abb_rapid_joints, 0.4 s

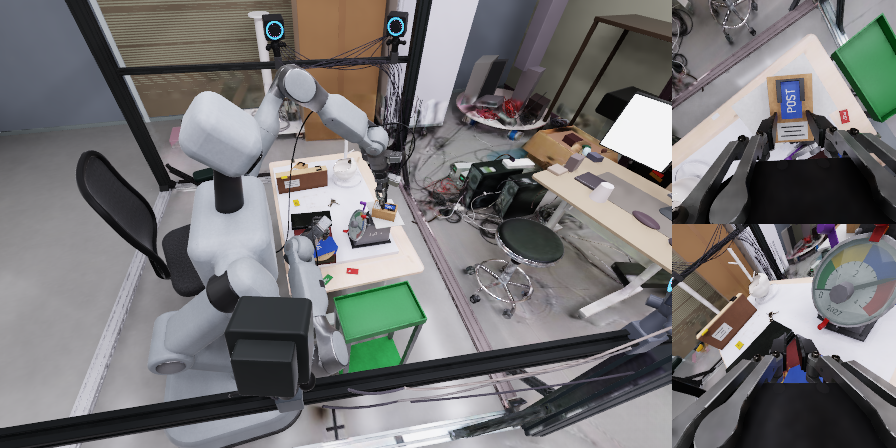R joints -29 72 -53 119 74 -11 50, 311 263 134, 48 74 -47, 60 -67 -44, 16. L joints -78 -75 146 -88 -129 31 27, 557 249 211, 17 -11 -98, -54 -84 0, 40. Camera 126 -650 1070, 17 68 -71, 97 -23 1
T_ROB_R: MoveAbsJ [-29.3,72.3,-53.5,118.9,74.3,-11.4,50.5], vmax, fine, tool0;
T_ROB_R: g_MoveTo 16.3;
T_ROB_L: MoveAbsJ [-78.1,-74.8,146.5,-88.5,-128.7,31.2,27.3], vmax, fine, tool0;
T_ROB_L: g_MoveTo 39.6;

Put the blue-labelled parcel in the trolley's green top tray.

T_ROB_R: g_MoveTo 15.9;
T_ROB_L: g_MoveTo 44.2;
